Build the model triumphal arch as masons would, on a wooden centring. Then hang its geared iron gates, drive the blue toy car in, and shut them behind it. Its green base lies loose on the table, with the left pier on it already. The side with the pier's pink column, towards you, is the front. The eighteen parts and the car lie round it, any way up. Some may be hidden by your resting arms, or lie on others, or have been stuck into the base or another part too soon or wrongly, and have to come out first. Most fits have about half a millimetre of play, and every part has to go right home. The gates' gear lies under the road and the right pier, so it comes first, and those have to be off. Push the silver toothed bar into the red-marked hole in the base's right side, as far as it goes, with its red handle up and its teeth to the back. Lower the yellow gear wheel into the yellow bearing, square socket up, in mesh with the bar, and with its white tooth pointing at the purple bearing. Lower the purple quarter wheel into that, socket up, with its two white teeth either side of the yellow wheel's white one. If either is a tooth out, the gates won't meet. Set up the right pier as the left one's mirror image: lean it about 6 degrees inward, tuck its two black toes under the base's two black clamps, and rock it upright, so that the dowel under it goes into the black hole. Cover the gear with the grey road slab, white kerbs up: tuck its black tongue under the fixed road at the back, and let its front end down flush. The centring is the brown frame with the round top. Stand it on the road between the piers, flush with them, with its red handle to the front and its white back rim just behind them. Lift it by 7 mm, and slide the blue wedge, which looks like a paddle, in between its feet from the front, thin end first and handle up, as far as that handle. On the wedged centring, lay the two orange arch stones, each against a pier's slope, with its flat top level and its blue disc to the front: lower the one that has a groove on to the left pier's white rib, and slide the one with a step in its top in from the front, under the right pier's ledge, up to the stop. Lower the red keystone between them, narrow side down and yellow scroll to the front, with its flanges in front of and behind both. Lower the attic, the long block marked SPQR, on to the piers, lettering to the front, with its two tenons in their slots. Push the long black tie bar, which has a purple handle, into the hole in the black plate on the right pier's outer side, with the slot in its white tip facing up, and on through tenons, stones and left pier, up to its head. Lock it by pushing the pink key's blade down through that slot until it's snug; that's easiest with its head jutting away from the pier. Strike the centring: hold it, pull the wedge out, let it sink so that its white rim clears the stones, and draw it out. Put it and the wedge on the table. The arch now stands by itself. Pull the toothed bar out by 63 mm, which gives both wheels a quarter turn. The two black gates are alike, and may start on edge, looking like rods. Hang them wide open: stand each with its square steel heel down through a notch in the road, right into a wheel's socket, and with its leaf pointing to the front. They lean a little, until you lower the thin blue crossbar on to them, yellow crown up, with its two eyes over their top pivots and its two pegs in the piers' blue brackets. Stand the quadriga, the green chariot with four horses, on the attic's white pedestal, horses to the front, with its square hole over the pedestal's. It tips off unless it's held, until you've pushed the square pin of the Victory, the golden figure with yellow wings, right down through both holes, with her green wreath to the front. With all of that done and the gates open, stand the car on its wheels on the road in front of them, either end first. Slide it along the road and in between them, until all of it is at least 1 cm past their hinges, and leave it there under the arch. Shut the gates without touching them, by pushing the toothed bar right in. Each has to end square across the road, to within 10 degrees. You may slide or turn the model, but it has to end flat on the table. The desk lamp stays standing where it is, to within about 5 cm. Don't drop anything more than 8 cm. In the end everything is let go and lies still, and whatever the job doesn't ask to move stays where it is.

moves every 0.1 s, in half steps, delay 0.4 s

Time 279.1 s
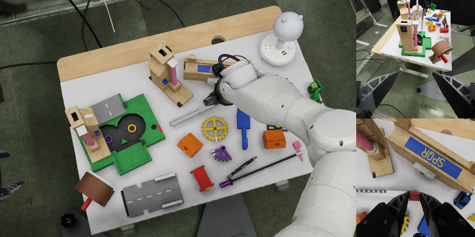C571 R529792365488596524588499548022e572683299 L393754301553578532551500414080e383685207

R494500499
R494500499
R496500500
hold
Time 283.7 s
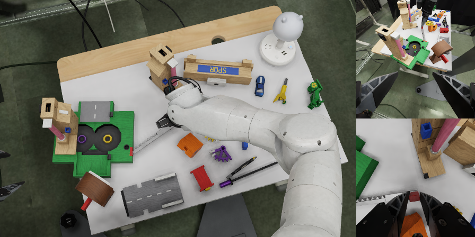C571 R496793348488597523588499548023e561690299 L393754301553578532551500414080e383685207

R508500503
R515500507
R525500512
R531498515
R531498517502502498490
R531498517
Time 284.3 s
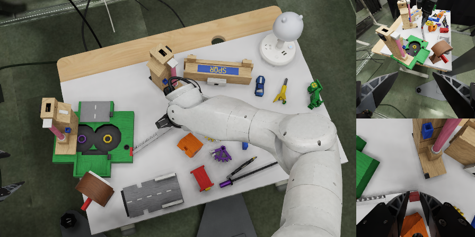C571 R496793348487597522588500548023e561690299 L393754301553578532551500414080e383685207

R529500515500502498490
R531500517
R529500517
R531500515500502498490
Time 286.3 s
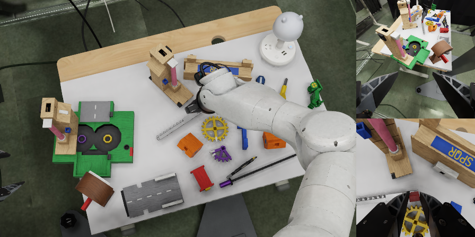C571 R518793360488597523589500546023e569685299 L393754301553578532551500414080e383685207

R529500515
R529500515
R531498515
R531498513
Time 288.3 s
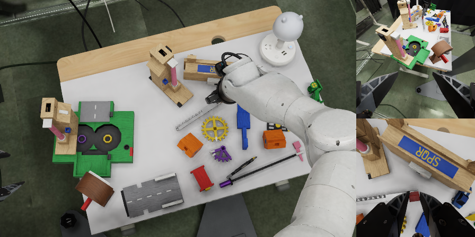C571 R532792367488597523589500546023e572683299 L393754301553578532551500414080e383685207

R506500501
R508500503
R506500503
R506500503
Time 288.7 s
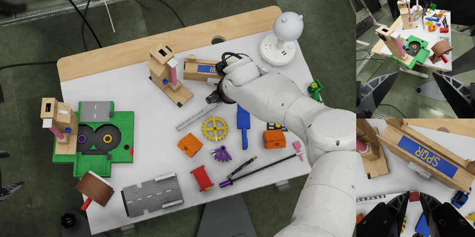C571 R532792366488597523589500546023e572683299 L393754301553578532551500414080e383685207

R506498501
R504498500
R504500502
R506500503
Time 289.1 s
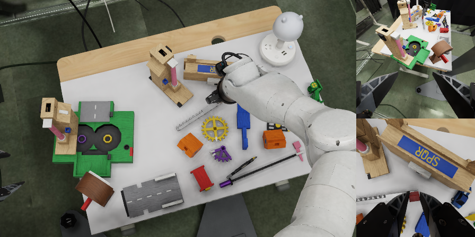C571 R532792367489597523589500546023e572683299 L393754301553578532551500414080e383685207

R506500503
hold
hold
R515504507500506500490 L511504515500484498500
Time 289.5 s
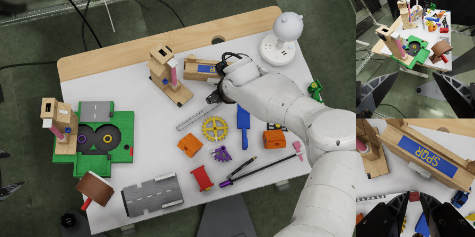C571 R532792367489597523589500546023e572683299 L393754301553578532551500414080e383685207

R529510515502512502490 L521508530502468498500
R531512517502514504490 L533512531504464498495
R527514511502512502490 L535514529504464496495
R515514507502506500490 L536514527502464496495
R506514501 L533512529502464496500
R500510498 L535510531504464496500
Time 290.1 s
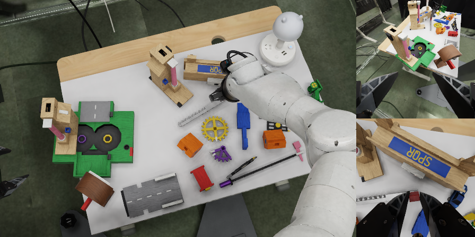C571 R536794369489596524592501540022e571684299 L395755306546577544567502426078e384687204

R500504498 L535510531504464496500
R502502498500500500514 L537510532505464494500
R502504498500500500513 L535510533505462494500
R502504498500500500511 L535510533504462496500
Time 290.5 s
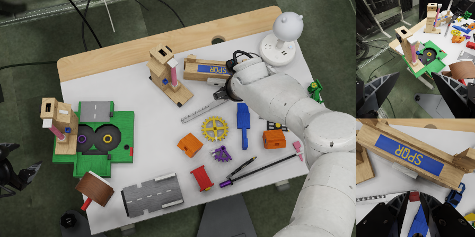C571 R538795370489596526593501537022e571685298 L400758312535576555583502444074e388692201

L535508533504464496500
L535510535506464497500
L529510533504468496500
L524508522502478496500
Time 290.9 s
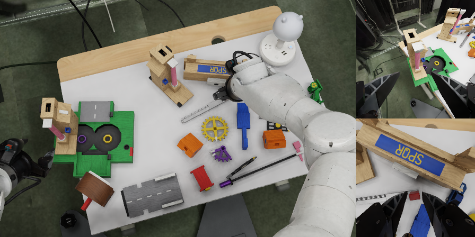C571 R538796370488596526593501537034e571685298 L406760319519574565595502470074e398703200

L514508521502488498500
L508512519502494498500
L504514516e496500516
L503512512500496500500e493498513
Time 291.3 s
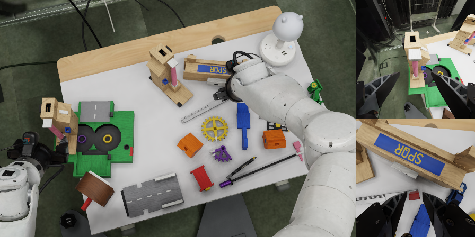C571 R538796370489596526593501537034e571685298 L411763325504572570600501494074e411714202

L501510510
L503508510
L503506510500498500500
L503508510
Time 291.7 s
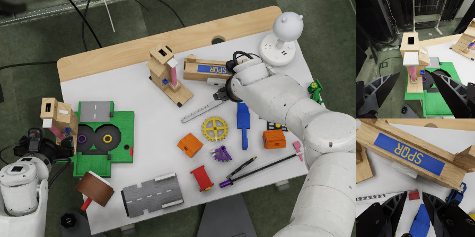C571 R538796370489596526593501537034e571685298 L412765329501571571600500499074e415717205

L503508508
L501504506
hold
hold
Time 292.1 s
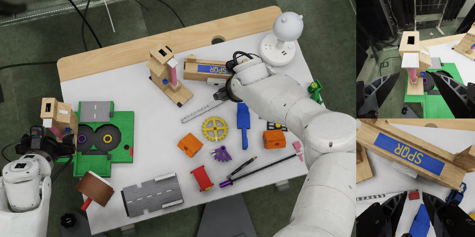C571 R538796370489596526593501537034e571685298 L413766331500571571600500500074e415717207

hold
hold
hold
hold
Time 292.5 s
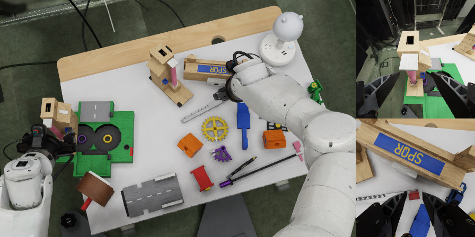C571 R538796370489596526593501537034e571685298 L413767332500571571600500500074e415717208

R500498500498496498500 L501512512506498499500
R500498502498490498500 L500524524512498499500
R498496504500494500500 L501522512506500499500
R500496504500494500500 L501518512504500500500
R500498504500492498500 L498516518508500501500
R501496506500494498500 L501520514
R498496504500494500500 L499516512
R500498502500494500500 L501510514
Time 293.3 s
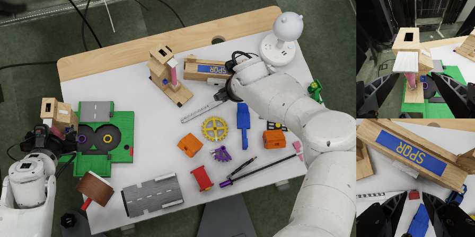C571 R538796370488596524591501542034e570685299 L413770335499567575600500501074e417718209

R500498502500496500500 L501508512
R498496504500496498500 L501508510
R498496504 L501504506
R498498504 L501504506
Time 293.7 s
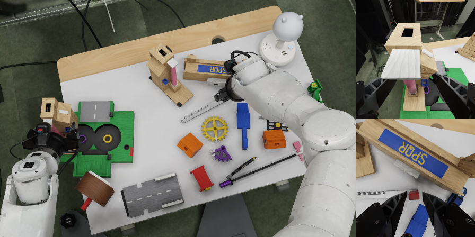C571 R538796370488596523589500546034e569685299 L413774338499565576600500501074e417718212

L501506508
L499506508
R500498500500500500465 L500504504502500500460
R500498500500500500465 L500502502502500500460
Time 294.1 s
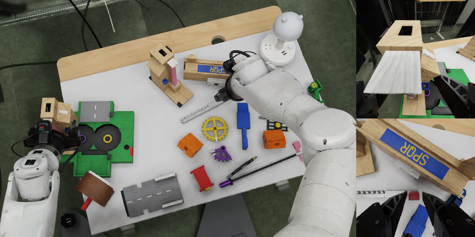C571 R538796370488597523588499548034e569684300 L413775340499565576600500501074e418719214

R500498500500500500479 L502502500500500500460
R500498500500500500479 L498502500500500500460
R502498500500500500479 L498502498500500500460
L498502498500500500460
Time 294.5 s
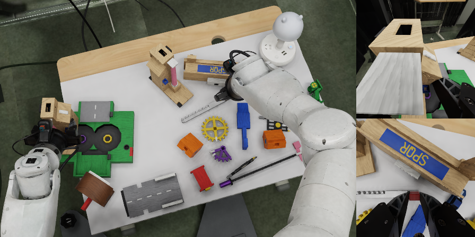C571 R538796370488597523588499548021e569685300 L413776341499564577600500501059e418719215

hold
hold
hold
hold
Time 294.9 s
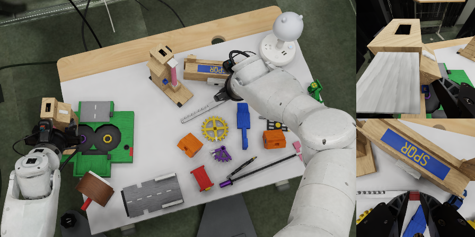C571 R538796370488597523588499548022e569684300 L413776341499564577600500501058e419719215

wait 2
R500492500 L512500499498492500490
R500486500 L522500500498486500490
R500482504 L532500501500484498490
R500480504 L542500502500486498490
R500488502 L548498503500486496490
R502494502 L552498503500488496490
L554498501502488496490
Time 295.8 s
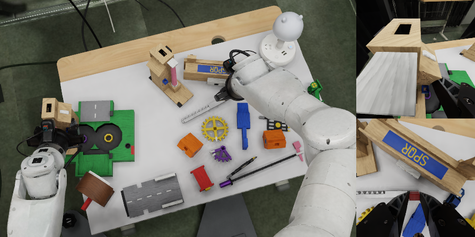C571 R538794370488597523587499549022e570683300 L414776341493564576600502508058e422720215

L556498501502488496490
L558498501501488494490
L560498502501488494490
L560498500503488494490
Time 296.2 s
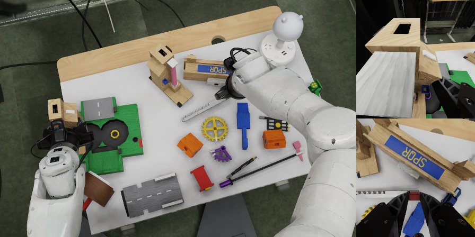C571 R538792370488597523587499549022e571682300 L418776340483564575598503520058e431723215

L560498498502490496490
L558498498500490496490
L556498499500490496490
L550498501503492494490
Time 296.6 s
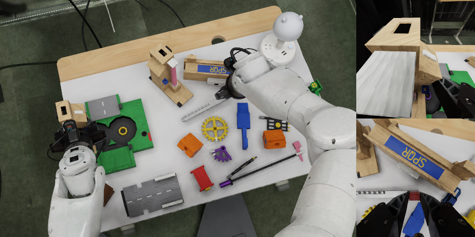C571 R538792370488597523587499549022e571682299 L424776339474564572595502532058e440724216

L546498500503494494490
L542498500500496496490
L540498502500496496490
L536498503
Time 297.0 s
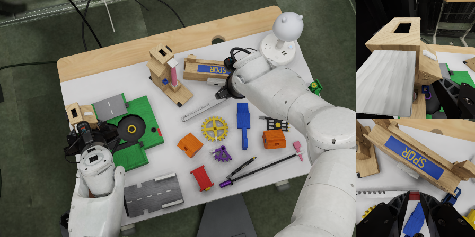C571 R538792370488597523587499548022e571682299 L431776338467564570591502541058e449724216

L528498505
L528498503502500496490
L532498503502498496490
Re498496504 L530498503e508498503
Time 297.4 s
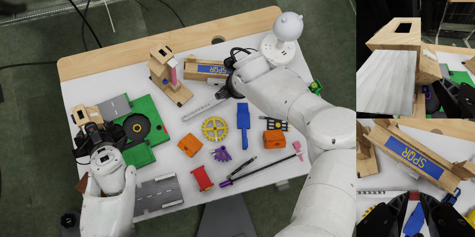C571 R538792370488597523587499548022e571682299 L435776337464564568589502546058e454724217

L528498505
Re498498502 L524498504e498500504
L526498504500500496490
L526498504
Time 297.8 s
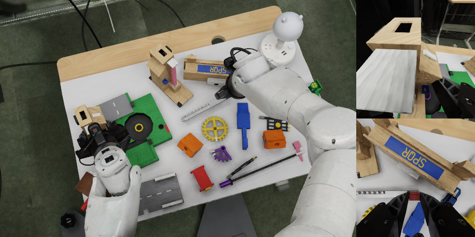C571 R538792370488597523588499548022e571682300 L437776337462564567588502548058e456724217

L524498506
L520496506
L520498506
L520498506
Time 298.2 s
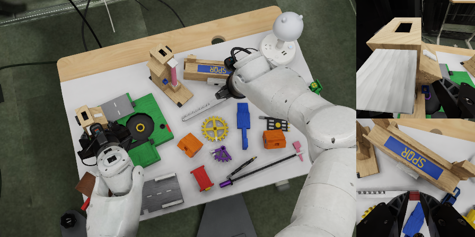C571 R538792370488597523588499548022e571682300 L438776336461564567587502549058e456724217

L520496506
L520496506
L520498506
L520498506
L520498506
L520496506
L520496506
L520498506
R491502491 L516498505
R482502482500502500490 L514498503
R485502485 L514498503
R493502485 L512498503500502498490
R493500485498504500490 L510498503
R490502483 L508498503
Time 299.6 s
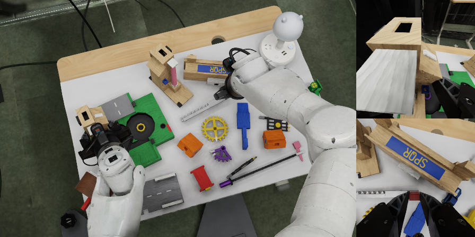C571 R537792370488597523588499548022e571682300 L438776336461564566587502549058e456724217

R497502490 L508498503
R499502490 L508498503
R499500492 L508498503
R495502489500502500490 L508498503
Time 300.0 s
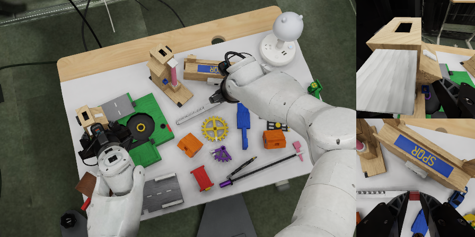C571 R534792367488597523588499547022e572682299 L438776336461564567587501549058e456724217

R495502489 L508498503
R495502489 L508498503
R499500494 L508498503
L508498503
